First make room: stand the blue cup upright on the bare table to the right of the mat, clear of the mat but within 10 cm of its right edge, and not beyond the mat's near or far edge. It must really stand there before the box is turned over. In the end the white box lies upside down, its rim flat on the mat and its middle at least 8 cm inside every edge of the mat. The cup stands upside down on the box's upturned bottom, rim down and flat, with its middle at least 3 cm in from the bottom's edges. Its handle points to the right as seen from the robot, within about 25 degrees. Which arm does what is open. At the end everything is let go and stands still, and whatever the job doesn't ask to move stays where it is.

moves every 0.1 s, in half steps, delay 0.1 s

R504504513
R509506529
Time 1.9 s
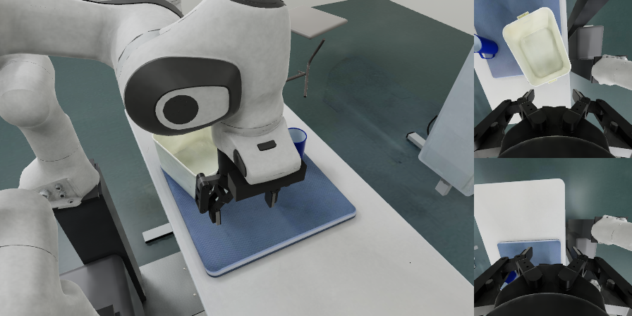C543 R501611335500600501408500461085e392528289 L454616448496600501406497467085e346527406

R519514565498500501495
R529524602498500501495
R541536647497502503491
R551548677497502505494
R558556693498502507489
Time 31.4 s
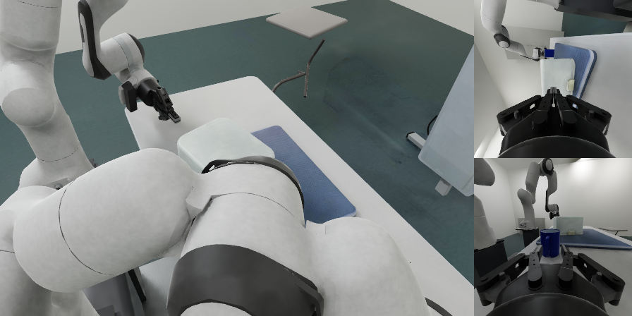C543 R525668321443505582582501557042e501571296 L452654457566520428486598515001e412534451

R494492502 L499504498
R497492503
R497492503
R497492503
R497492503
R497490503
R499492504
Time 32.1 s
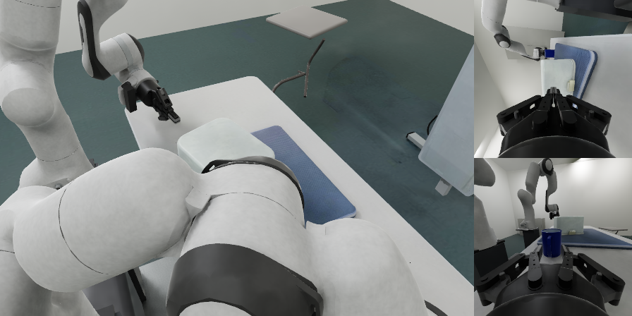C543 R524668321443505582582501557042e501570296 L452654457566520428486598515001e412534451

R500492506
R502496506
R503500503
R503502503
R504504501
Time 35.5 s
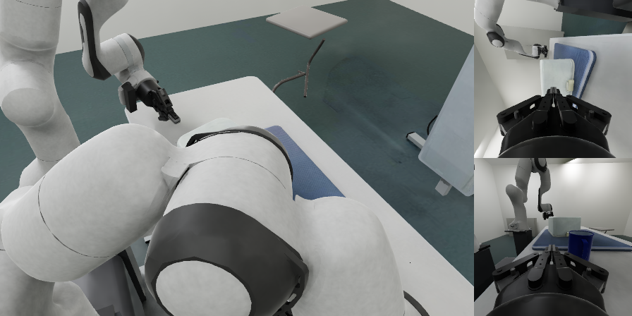C543 R517668329453505588588500547001e498562299 L452655457566521428486598516001e413534451

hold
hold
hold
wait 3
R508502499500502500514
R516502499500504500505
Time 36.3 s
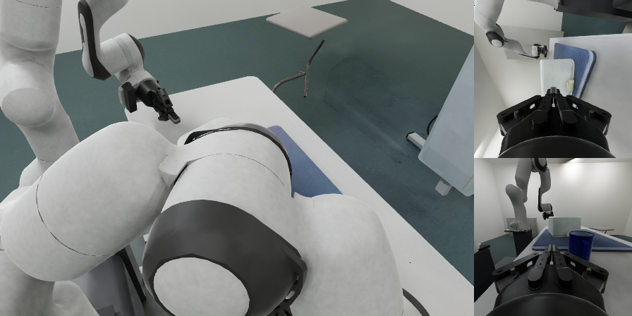C543 R517668329453505588588500547004e497562300 L452655457566521428486598516001e413534451

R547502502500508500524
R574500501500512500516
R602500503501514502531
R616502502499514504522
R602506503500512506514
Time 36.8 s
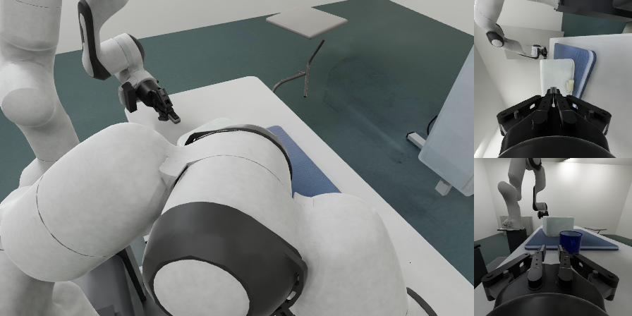C543 R525667331459506591591498541032e498562299 L452655457566521428486598516001e413534451

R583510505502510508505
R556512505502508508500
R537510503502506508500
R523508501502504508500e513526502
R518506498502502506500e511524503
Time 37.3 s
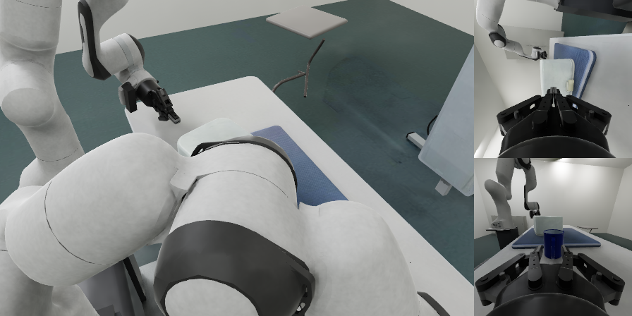C543 R536667332465506593594498535042e499565298 L452655457566521428486598516001e413534451

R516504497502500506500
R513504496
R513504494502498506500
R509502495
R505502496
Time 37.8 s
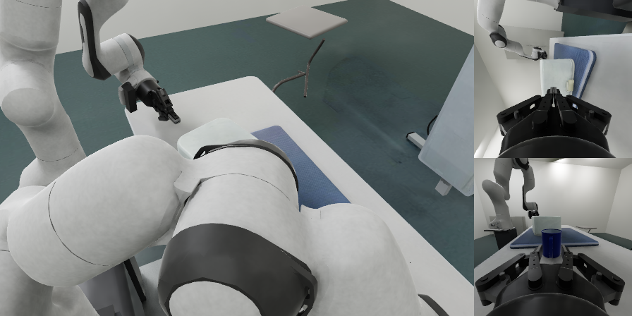C543 R538668332466506594594499534042e500567298 L452655457566521428486598516001e413534451

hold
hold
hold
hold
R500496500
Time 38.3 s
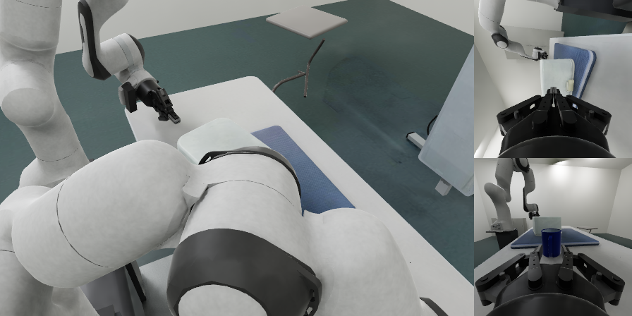C543 R538668332465504593594500535042e501569299 L452655457566521428486598516001e413534451

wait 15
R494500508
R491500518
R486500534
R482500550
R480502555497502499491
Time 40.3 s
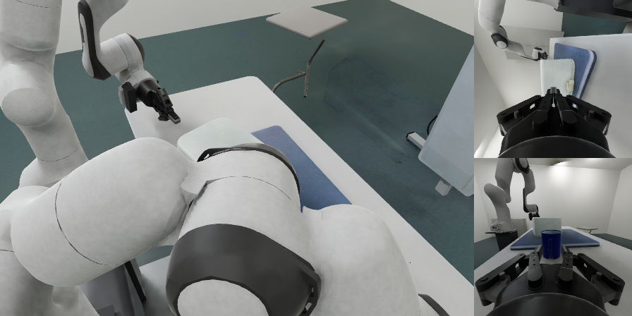C543 R537667335465503593594501535042e500568300 L452655457566521428486598515001e413534451

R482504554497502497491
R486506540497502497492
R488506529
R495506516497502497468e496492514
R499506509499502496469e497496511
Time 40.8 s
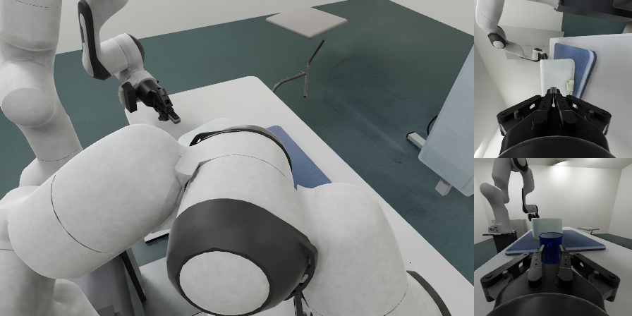C543 R535667342464503593593502536027e499565304 L452655457566521428486598515001e413534451

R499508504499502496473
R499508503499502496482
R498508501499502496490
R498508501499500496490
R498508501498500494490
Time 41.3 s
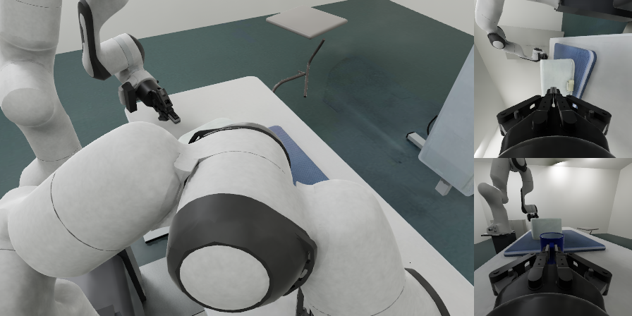C543 R535667342465503594594502535010e499565304 L452655457566521428486598515001e413534451

R500508500
R500508500
R500508500
R500508500
R501508502
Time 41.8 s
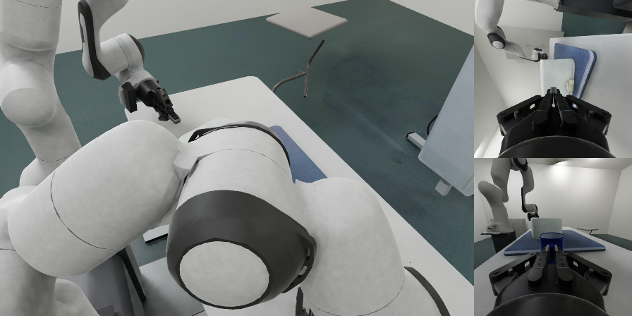C543 R534667342465504594594500535010e499564305 L452655457566521428486598515001e413534451

R503508501
R503508501
R502508499
R502508499
R502508499
R502508499
R502508499
R502494499
R502482499
R499446504505500482490
R496412508514498466490
R488386516529496434490
R481374525540492409490
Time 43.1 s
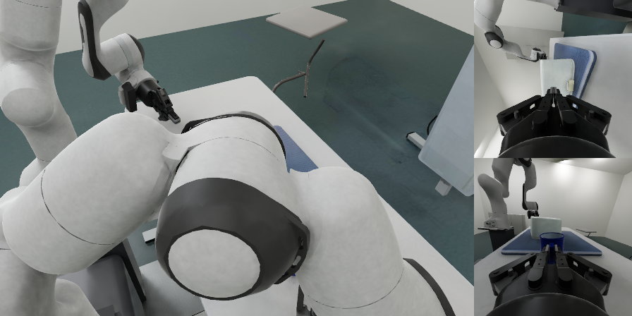C543 R535661343466506594592483535010e496559305 L452655457566521428486598515001e413534451

R467380536547492392490
R456390546551490383490
R445406558553490378490
R441416565552490376490
R438424575554492375490
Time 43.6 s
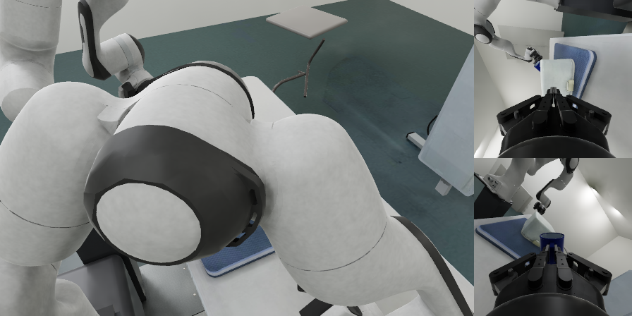C543 R530644352465504594550416522010e486546306 L452655457566521428486598515001e413534451

R437430579554494375490
R439436585556496375490
R438442587556496375490
R438448589557496377490
R438454589555498377490
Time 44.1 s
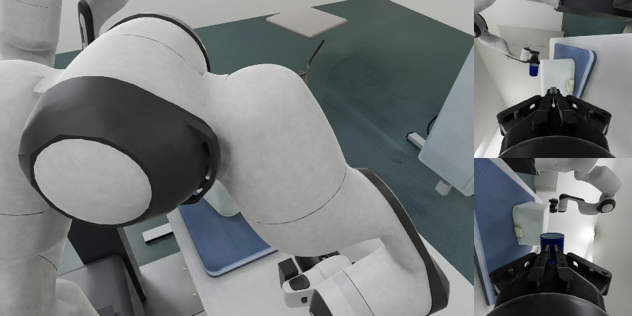C543 R520637368463502593470405490010e477538309 L452655457566521428486598515001e413534451

R442460586554498380490
R445466583553500384490
R449470577550500389490
R454474572550500396490
R456482573544500408490
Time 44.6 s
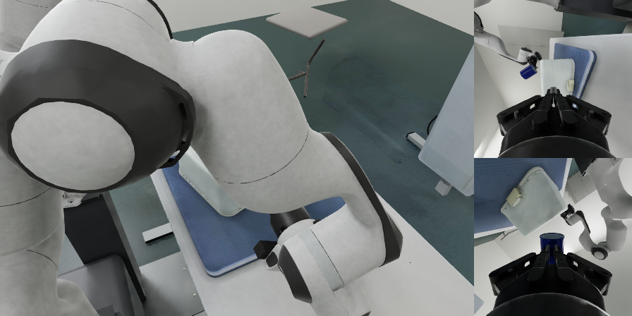C543 R510635384463500593415459466010e472534312 L452655457566521428486598515001e413534451

R459488574539498420490
R459500576531498446490
R460508578524498465490
R472520562517498482490
R483530545513498494490
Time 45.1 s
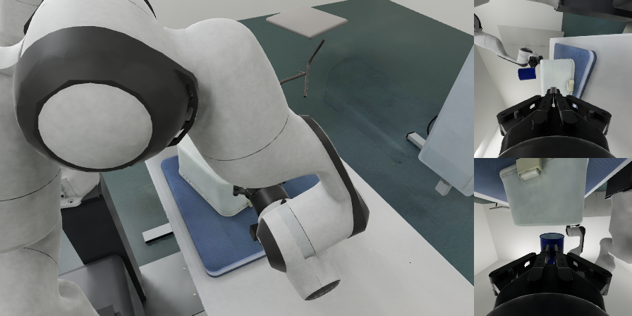C543 R501638397462499593407498462010e471534317 L452655457566521428486598515001e413534451

R496532527510500499490
R507530515509500501490
R512524511509500501490
R516518512509498501490e541534497
R518510511509496501490e539530496
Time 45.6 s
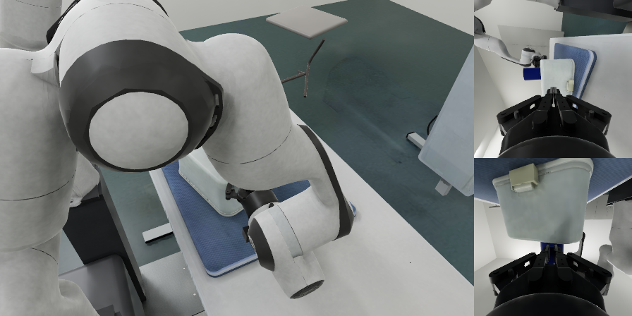C543 R499644399463499593407499463010e474537319 L452655457566521428486598515001e413534451

R518510511509496503490
R516510510507496502490
R515508508507496502490
R515508508507496502490
R515508508507496502490
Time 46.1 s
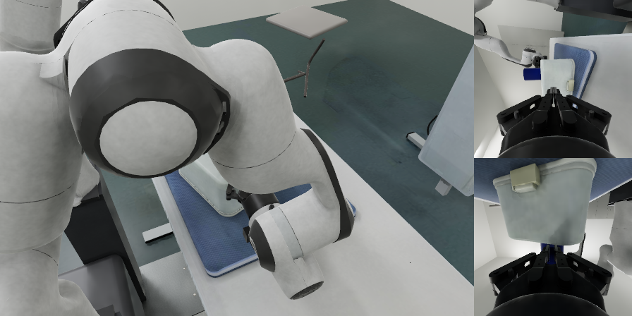C543 R499645400463498593407500463010e476538319 L452655457566521428486598515001e413534451

R515508508507496502490
R515508508505496503490
R513508508505496503490
R513508508505496503490
R508504504505496503514
R500498500505496503511
R500498500505496503519
R500494500507496502511
R501490502507496502508
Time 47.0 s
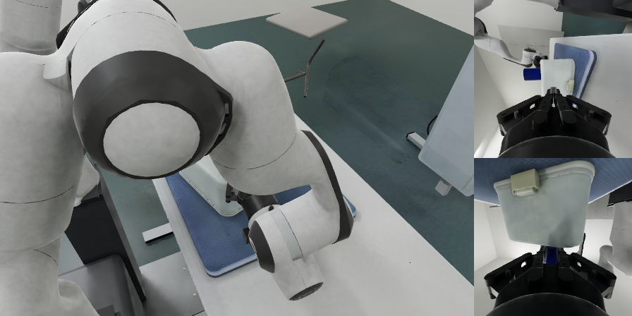C543 R499646399464498593407499464029e476538319 L452655457566521428486598515001e413534451

R503490501507496502500
R503488501507496502500
R503488501507496502500
R503488501507496502500
R503490501507496502500
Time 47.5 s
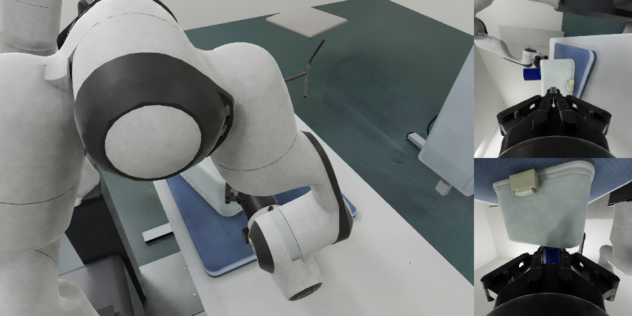C543 R499646399464498593407499464030e477539319 L452655457566521428486598515001e413534451

R503492501506496500500
R503496501
hold
R504498492
R507496483
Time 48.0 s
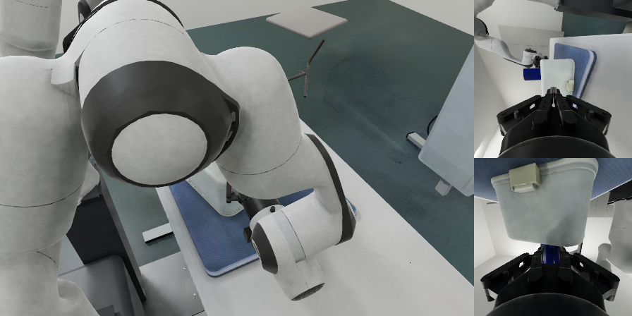C543 R499645399462495592408500462030e478540318 L452655457566521428486598515001e413534451

R516492459500500500506
R527488439498500501506
R532486424498502501509
R537484419498502501505
R529484434497502503505
